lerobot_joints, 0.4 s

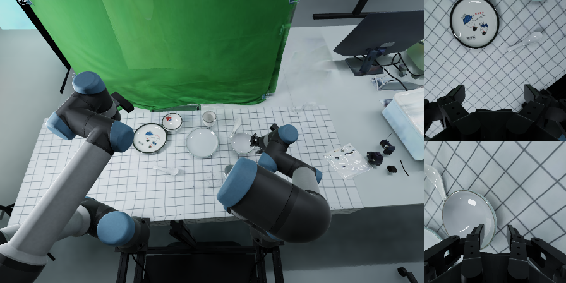R joints -214 -100 149 -143 -70 13, 373 -285 79, 25 24 -94, -67 -65 -35, 34. L joints -205 -116 114 -86 -89 18, 331 297 317, -2 3 -100, -67 -74 -1, 85. Camera -118 -45 1088, 47 -2 -88, -3 -100 1
{"right_j1.pos": -214.3, "right_j2.pos": -99.9, "right_j3.pos": 148.8, "right_j4.pos": -143.2, "right_j5.pos": -69.9, "right_j6.pos": 12.8, "right_grip.pos": 40, "left_j1.pos": -204.7, "left_j2.pos": -115.5, "left_j3.pos": 113.7, "left_j4.pos": -86.3, "left_j5.pos": -88.9, "left_j6.pos": 17.7, "left_grip.pos": 100}

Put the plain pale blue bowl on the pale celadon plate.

{"right_j1.pos": -211.5, "right_j2.pos": -91.8, "right_j3.pos": 150.5, "right_j4.pos": -153.9, "right_j5.pos": -70.1, "right_j6.pos": 15.8, "right_grip.pos": 40, "left_j1.pos": -204.7, "left_j2.pos": -115.5, "left_j3.pos": 113.7, "left_j4.pos": -86.3, "left_j5.pos": -88.9, "left_j6.pos": 17.7, "left_grip.pos": 100}
